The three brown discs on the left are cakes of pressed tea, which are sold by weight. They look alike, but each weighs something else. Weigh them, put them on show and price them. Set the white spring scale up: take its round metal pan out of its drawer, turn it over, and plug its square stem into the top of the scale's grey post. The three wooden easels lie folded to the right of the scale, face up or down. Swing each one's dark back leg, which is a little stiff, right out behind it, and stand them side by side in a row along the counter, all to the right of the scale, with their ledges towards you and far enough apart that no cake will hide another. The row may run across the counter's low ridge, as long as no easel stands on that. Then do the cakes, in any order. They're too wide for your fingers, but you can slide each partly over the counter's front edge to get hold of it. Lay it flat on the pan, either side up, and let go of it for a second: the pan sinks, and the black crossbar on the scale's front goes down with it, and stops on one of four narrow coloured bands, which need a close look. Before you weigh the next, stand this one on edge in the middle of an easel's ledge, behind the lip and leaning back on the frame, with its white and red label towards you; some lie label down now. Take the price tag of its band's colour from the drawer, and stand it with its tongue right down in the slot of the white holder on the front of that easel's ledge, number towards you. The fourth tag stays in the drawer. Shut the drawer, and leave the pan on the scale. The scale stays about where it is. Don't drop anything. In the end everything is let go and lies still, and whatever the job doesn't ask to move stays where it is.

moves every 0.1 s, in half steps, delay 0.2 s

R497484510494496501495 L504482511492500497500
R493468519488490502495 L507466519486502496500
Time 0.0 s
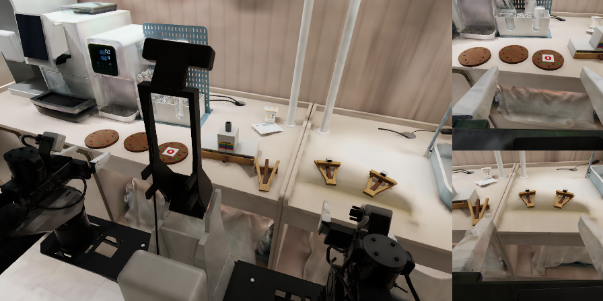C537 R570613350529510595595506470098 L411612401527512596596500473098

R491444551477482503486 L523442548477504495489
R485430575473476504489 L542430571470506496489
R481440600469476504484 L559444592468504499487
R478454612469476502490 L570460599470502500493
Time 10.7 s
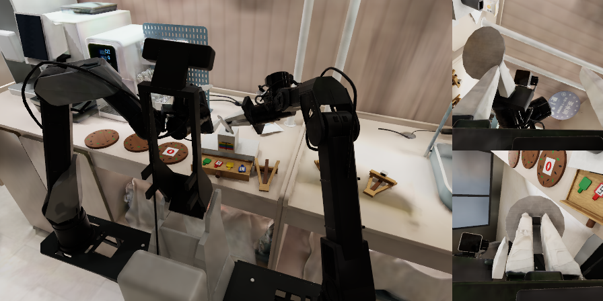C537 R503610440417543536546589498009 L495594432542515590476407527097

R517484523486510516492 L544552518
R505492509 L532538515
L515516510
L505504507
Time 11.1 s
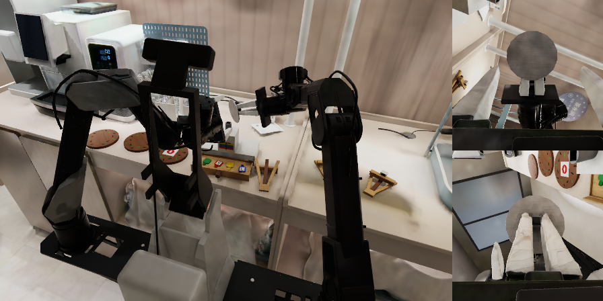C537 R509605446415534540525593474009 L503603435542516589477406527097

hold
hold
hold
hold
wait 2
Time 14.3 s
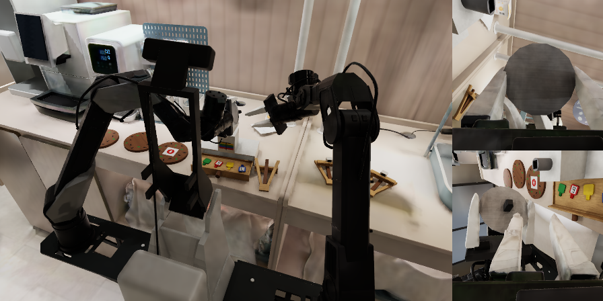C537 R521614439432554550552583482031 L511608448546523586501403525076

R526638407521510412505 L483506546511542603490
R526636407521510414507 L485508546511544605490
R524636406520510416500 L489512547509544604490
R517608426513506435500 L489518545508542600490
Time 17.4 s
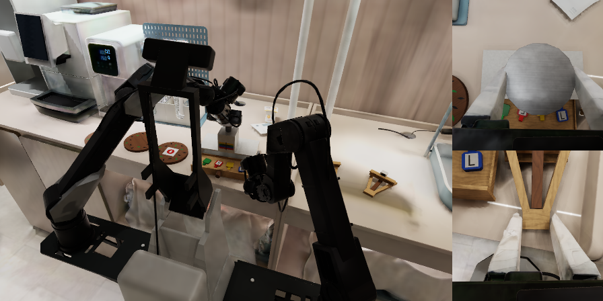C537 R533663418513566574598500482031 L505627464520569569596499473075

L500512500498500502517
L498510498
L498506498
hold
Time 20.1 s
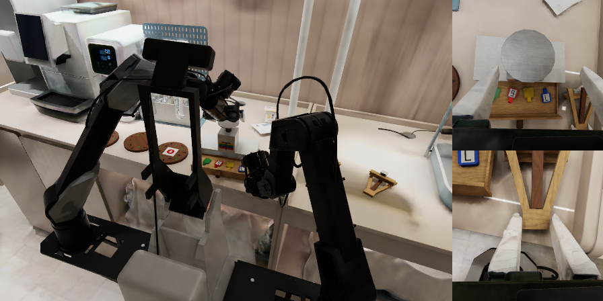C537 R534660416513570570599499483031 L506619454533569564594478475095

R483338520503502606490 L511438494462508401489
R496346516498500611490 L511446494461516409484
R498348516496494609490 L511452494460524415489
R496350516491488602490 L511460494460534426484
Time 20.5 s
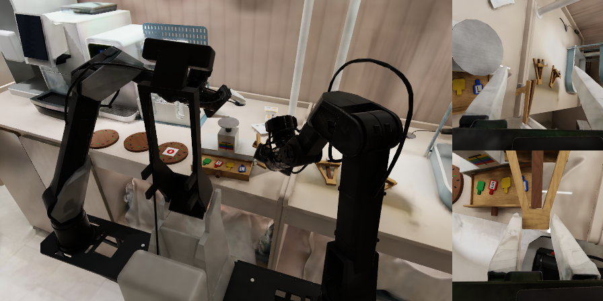C537 R529633417472567569584551484031 L511605452577545545555418488075

R497352518488482595490 L513468494463542432489
R495354518485474587490 L517480494466554444483
R495362518485466579490 L519486495470562455488
R498394516488470555490 L520490499478566473482
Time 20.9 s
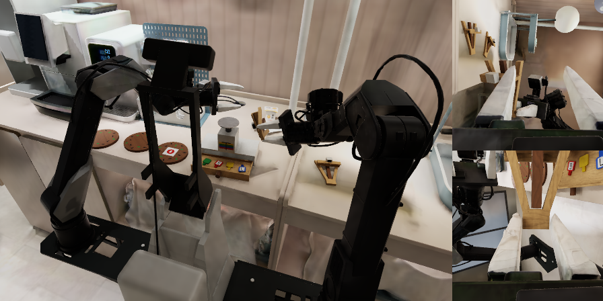C537 R526605417425536555531593481031 L515595447599506510505400508056

R500424514495478534490 L521490495488570484488
R499456508502490514490 L516492498497554493488
R501480506508498503490 L512498502504536501494
R500490502506500499490 L505498505502516502500
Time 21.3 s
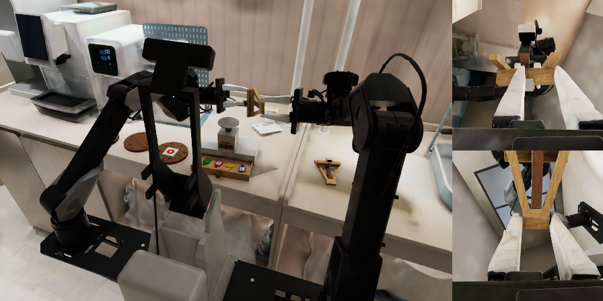C537 R525588418407511536500596471031 L519593444593488464497404526035

R500492500 L501496506
R500492500 L497498504
R500492502 L497500504
R500494502 L497500504
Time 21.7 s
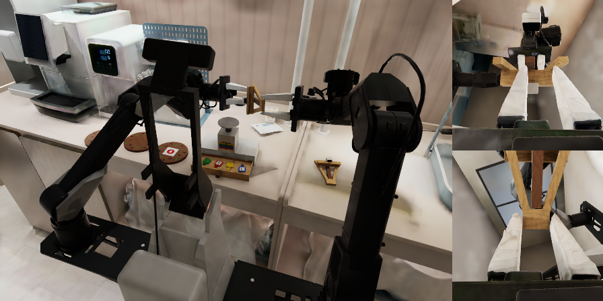C537 R525587419407510536500596472031 L520592444588488454500403525031

L497500504
L497500504
hold
hold
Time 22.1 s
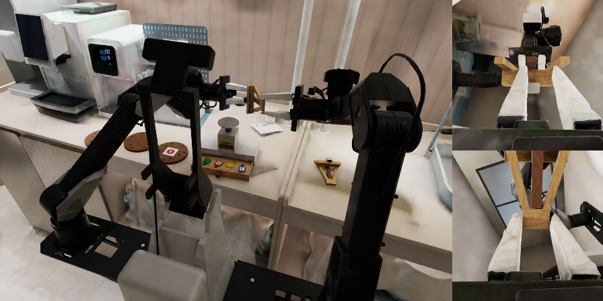C537 R525586419407510536500596473031 L520592444588488454500403525031

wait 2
L513502492
L527504484498500500500
L535502479496500499500
L538502473
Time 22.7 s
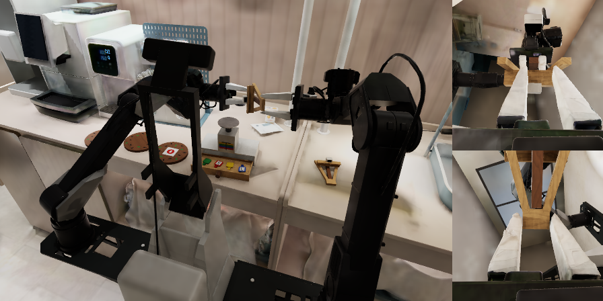C537 R525586419407510536500596473031 L521593444588489455501403526031

L525502483498500500475
L511500492498500498475
L505498497500500498486
L502500498500500500495
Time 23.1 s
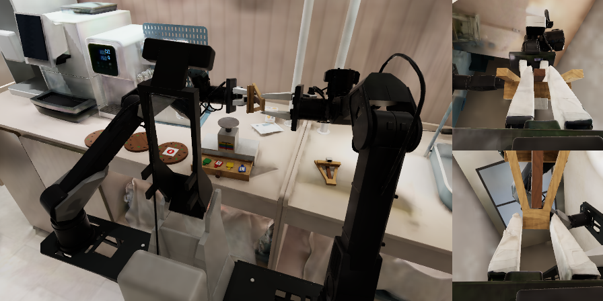C537 R525586419407510536500596473031 L526593441588488455501404528016

L502500498500498500495
L502500498500498500495
R500500500500500500518
R500500498500500500518
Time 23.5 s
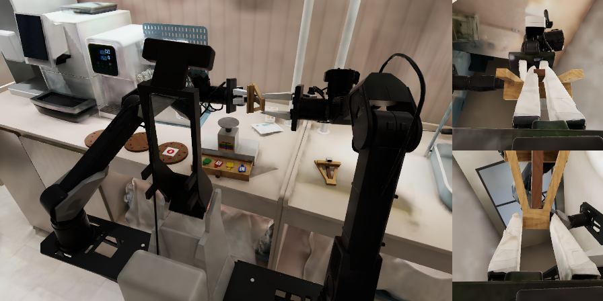C537 R525586419407510536500596474031 L526593441588487455500404528012

R500500498500500500513
hold
hold
hold
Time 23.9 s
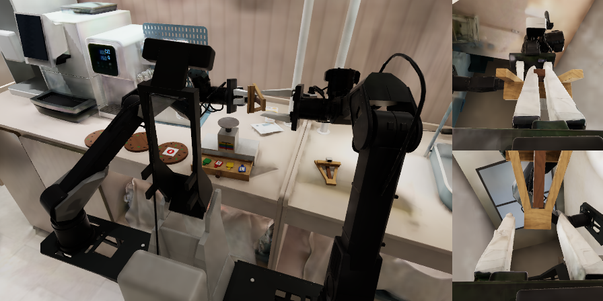C537 R525586419407510536500597474048 L526593441589487456500404528012

hold
R500500500498510498500 L490496499502490502490
R500500500499520494500 L482496497501480504490
R498500498500542488500 L459492490498458514490
R496502497499562482500 L442490483499438520490
R494500489499570480500 L431486464499430524490
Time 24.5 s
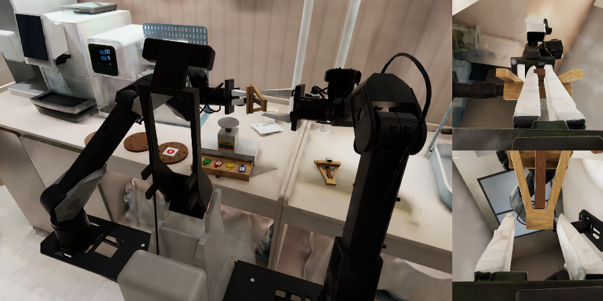C537 R526586420413513547500597474048 L524594442594490467499404527012

R492498487499570480500 L431482449499430524490
R492500489499564482500 L442484443497434522490
R490502488499560482500 L452484440499438520490
R489504490498544486500 L469486447500456514490
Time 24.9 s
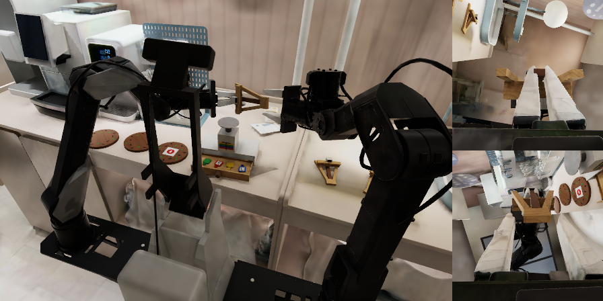C537 R528586421450523583500596473048 L512592439598505518500404527012

R483506491497528492500 L484486455501474508490
R492506497499514496474 L493494477499488504490
R492504499498502498474 L499500490
R498504500498498500484
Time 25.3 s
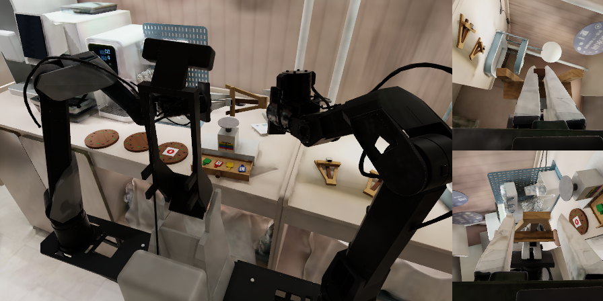C537 R527585420479526594500596473043 L506589431588513546500404527012

R500502500500500500491
R498500502500500500491
R498502500498500500491
L507504507501514496490
L512508514499528492490
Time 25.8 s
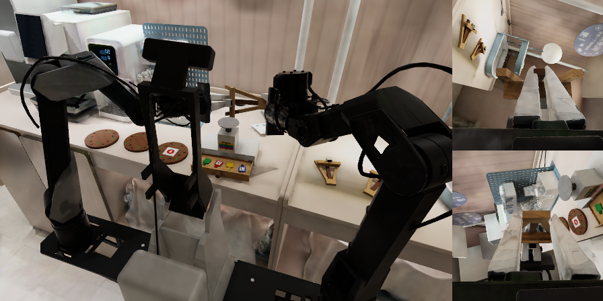C537 R527586420479527594501596473031 L506589430587513547500404527012

L529510526500554484490
L540514534501574480490
L550512533499582476490
L555512526499582476490
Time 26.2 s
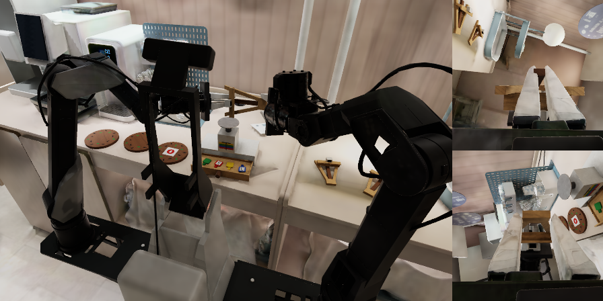C537 R526586419479528594500596472031 L509591434597507523500404528012

L546510517501564480490
L535508507502544486490
R496498499 L518500501503524492490
R496496499 L509500495503510496490
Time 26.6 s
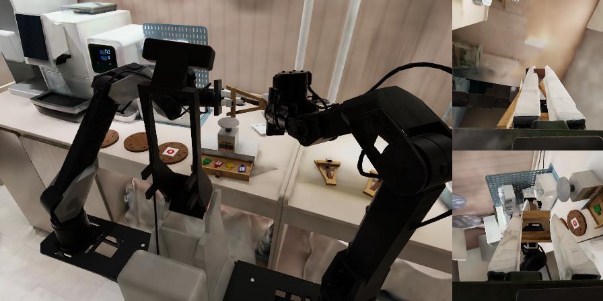C537 R527587420481528594500596471032 L518593439597493476500404529012

R494496499 L503498492
R494498499 L503498492
R496498499 L503498492
R496498499 L503498490
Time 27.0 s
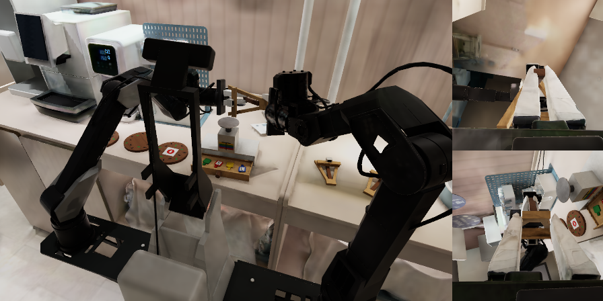C537 R527587420481528594501596472031 L519593440595491471500404528012

R496498499 L503498492
L503500492
L503500492
L503500492
L503500492
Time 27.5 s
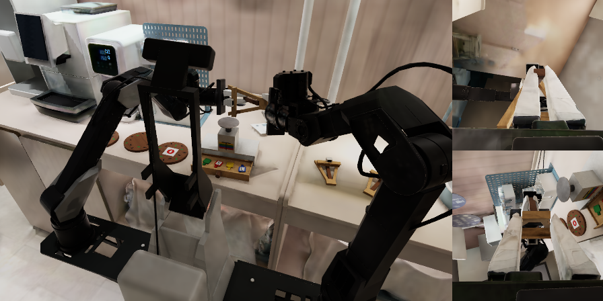C537 R527586420480528594501596472031 L519592440595491470500404528012

L503500494
L503500494
L503500494
L503500494
L503500494
L503500494
L503500494
L503500494500502500524
L503500494500502500524
L502500500500500500518
R516502500500506500490 L491502521500494500500
R514502500 L491502523498492500500
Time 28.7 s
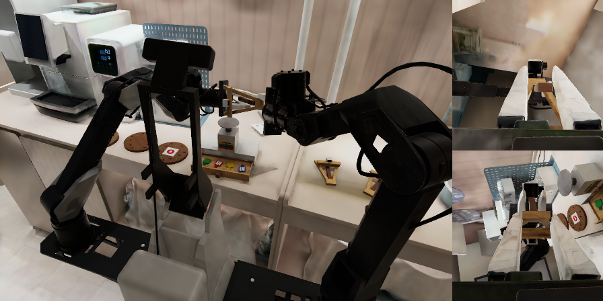C537 R525586420477528593501596472031 L521592435593491466501404528032

R510502501 L494504513
R506502501 L497502506
L491508521
L485512536
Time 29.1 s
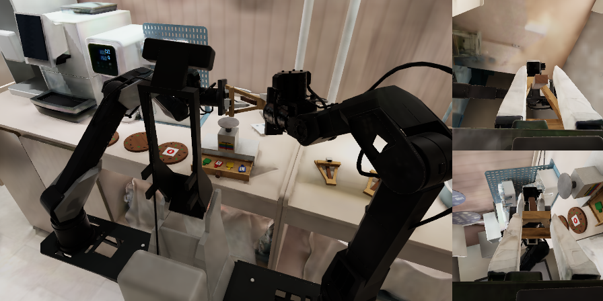C537 R526586420478528594501596472031 L520592437594490468499404527033

L482516544
L482512542
R517518496492494487490 L488506525
R532534490486488474490 L495502509
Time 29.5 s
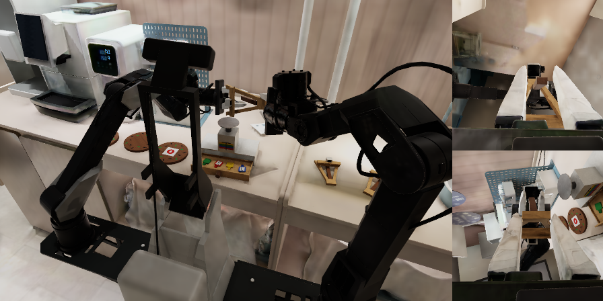C537 R526586420479528594501596472031 L517594443594491469500404528033

R565562485471478451490
R586576480463470434490 L501498496
R604586481458470427490 L500498498
R602590478454468427490 L500498498
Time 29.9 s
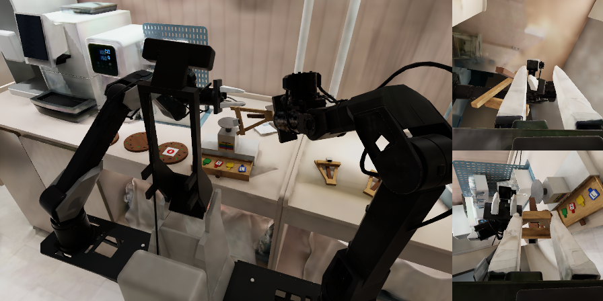C537 R534596417477547585530587461031 L516595446595491469500404528033

R604598479450468424490
R602598478452468424490
R594594481456470429490
R586594480459472435490
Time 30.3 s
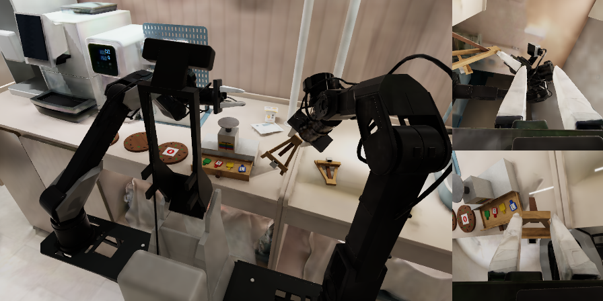C537 R554615413495578562579542454031 L516595446595490469499404528033

R550578489475484464490
R517564494490496488490
R500536498
R500512498
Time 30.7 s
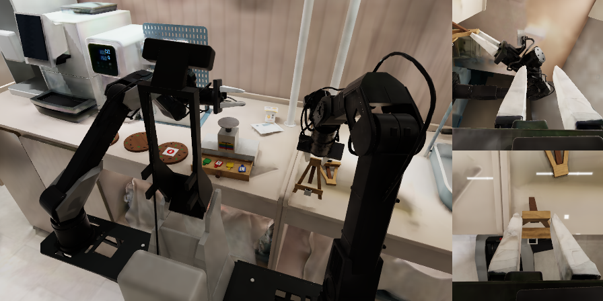C537 R568631410517588544593501463031 L516595446595490469499404528033

hold
hold
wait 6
R498512500
R498524500
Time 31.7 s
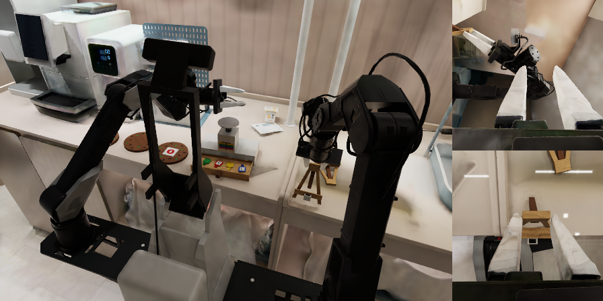C537 R568634410517589543593500463031 L516595446595490469499404528033

R501530496
R501530496
R498520498
R498510498
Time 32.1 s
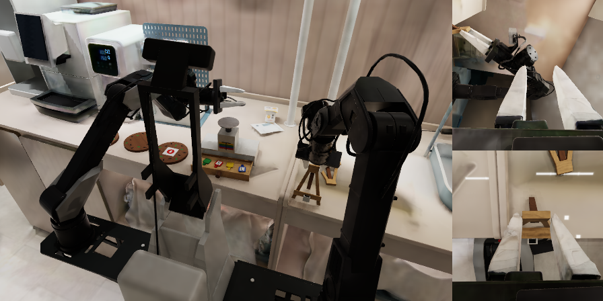C537 R568637410517588545593500463031 L516595446595490469499404528033

R500504498498500502522
R500504498500500502522
R500504498500500502516
R500504498
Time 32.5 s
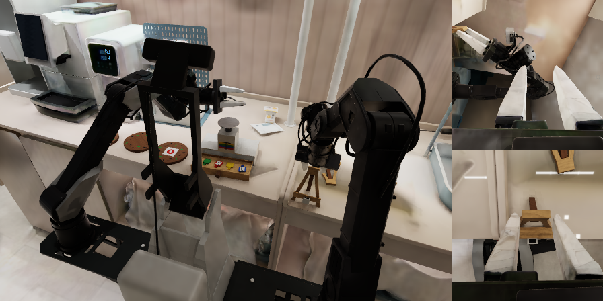C537 R568638410517588544593500463043 L516595446595490469499404528033

hold
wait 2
R497478490
R495456479
R536446501487480504500
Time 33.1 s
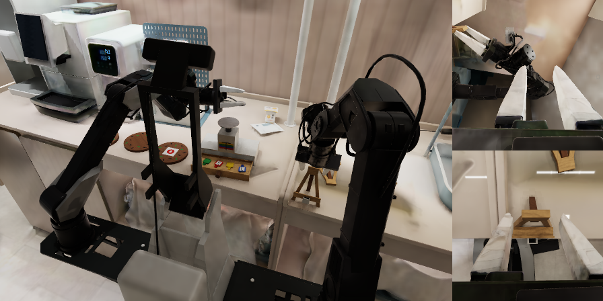C537 R568639409517588544593501463052 L516595446595490469499404528033

R581446530478460509500
R611502559475472508500
R605558568471482504500
R576608562475490502500
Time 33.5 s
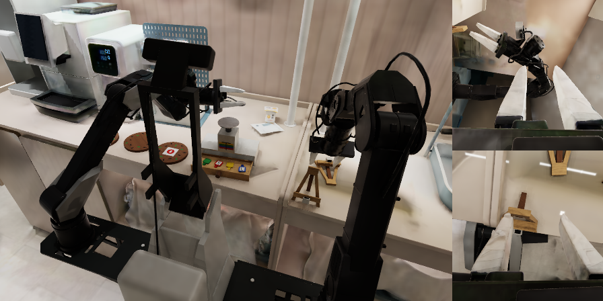C537 R577631411507593537598500481052 L516595446595490469499404528033

R555624552484500502500
R530600533494504501500
R515570524502506500500
R506528513506504499500
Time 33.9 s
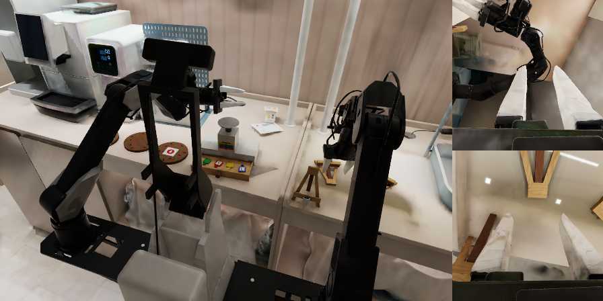C537 R590651421503598522599500487052 L516595446595490469499404528033

R502510502
hold
hold
R502496502
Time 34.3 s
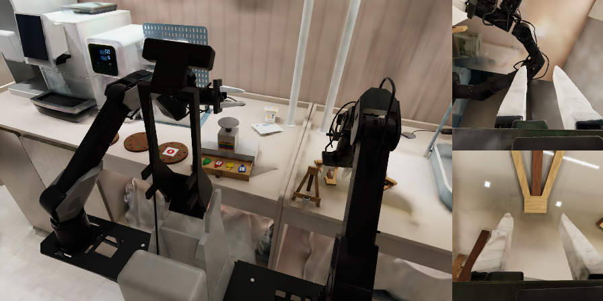C537 R592657423504597524599500486052 L516595446595490469499404528033

R502496502
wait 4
R501516504
R503534507
R503544508
R500552502
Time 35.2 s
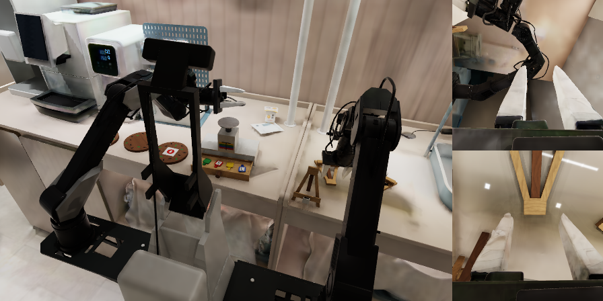C537 R592657424504597526599499486052 L516595446595490469499404528033

R500532500496502501469
R500514498498502502469
R498504500498500500481
R500502498498500500491
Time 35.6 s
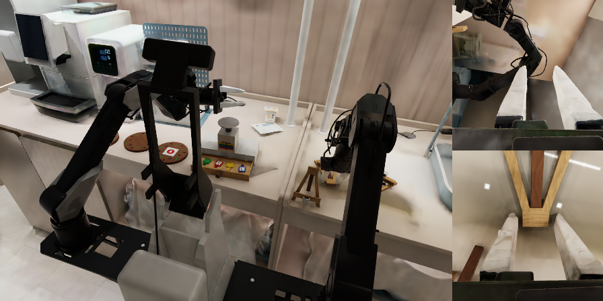C537 R592664425504597525599500485036 L516595446595490469499404528033

R498502500500500500491
R498502500500500500491
R498478498 L505496491499488506500
R498452498 L511494481498478512500
R474408510520468499490 L518482458495460523500
R452374525543436498490 L526476445494444529500
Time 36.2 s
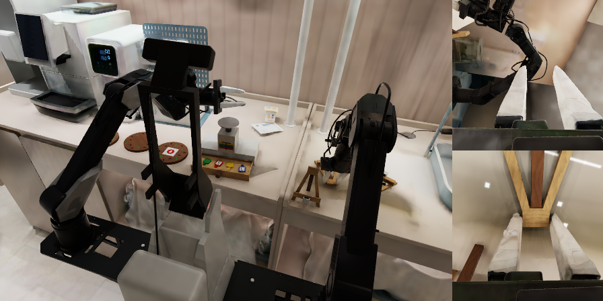C537 R592663424503597523599500485031 L517596446596493475500404528033

R432360524558416490490 L527472427493440533500
R424368521563410483490 L527474423493438533500
R419380516566412475490 L525476425493442531500
R422382519571414470490 L527478427494444529500
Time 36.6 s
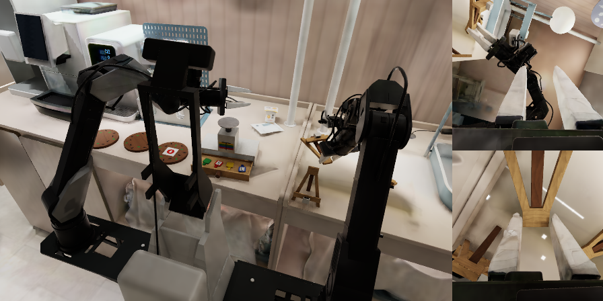C537 R583640429491587549595493530031 L521592440598512517506406534033

R423384517574418464490 L522478443497460522500
R427384518574424460490 L521482453498476516500
R427390516575430458490 L509490479499488508500
R431394516575436456490 L505494491
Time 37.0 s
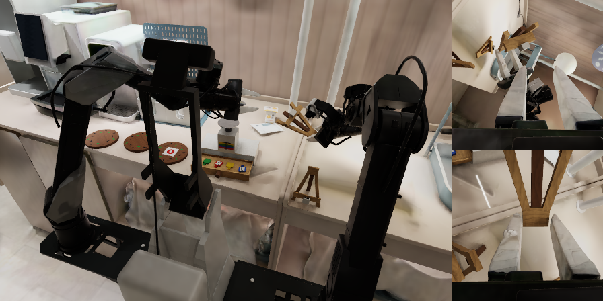C537 R567616433469560574557449565031 L525590429582531549510409541033

R448420513559454466490
R462442509542468478490 L500506498
R481472505522484489490 L500506500
R492490503507496497490 L500506498
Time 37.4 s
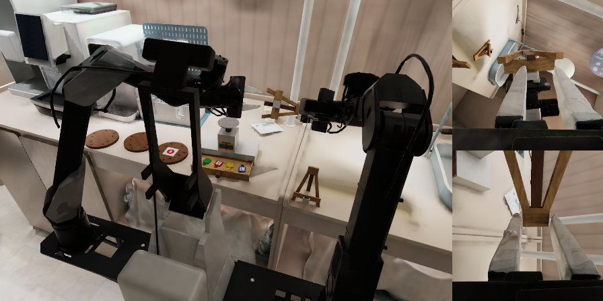C537 R556599436451535580514413547031 L526588428579532552509409541033

R498496502
hold
hold
hold
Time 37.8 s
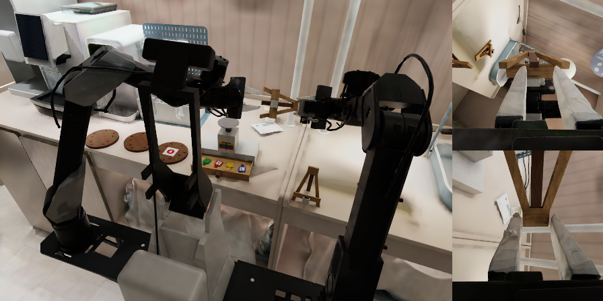C537 R554596436448532579509410542031 L526588427579532552510409541033

hold
L515506508
L530514514
L538518520
L537520522
L522508513500500498472
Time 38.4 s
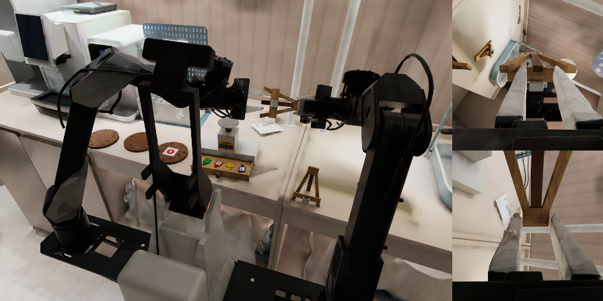C537 R554596436448532579509410542031 L530590429579533551511410541033

L507502507500500498472
L499498504500500498484
L500496502500500498495
L500498500500500500495
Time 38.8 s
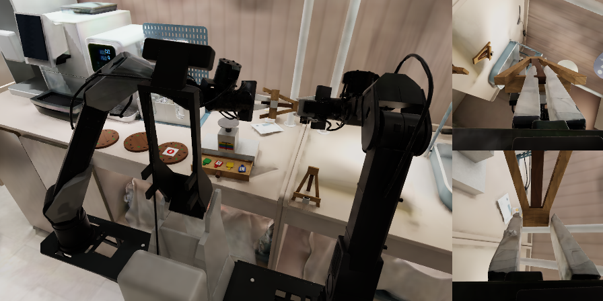C537 R554597436448533579509410543031 L534592430579532552510409541012

L500496502500500500495
R500498500502500500540 L500496502
R500498500502500500540
R498502498500500500529
R498506498498500500510
